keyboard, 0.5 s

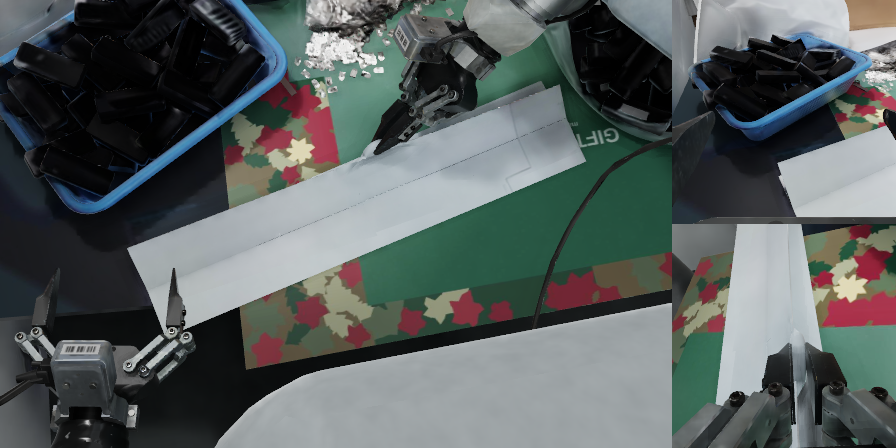R 46 880 335, -63 61 -49, -35 33 87, 9. L -195 774 176, -1 26 97, 100 1 0, 101. Camera 923, 0 96 27, 100 0 0

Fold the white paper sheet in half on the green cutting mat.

R> z31
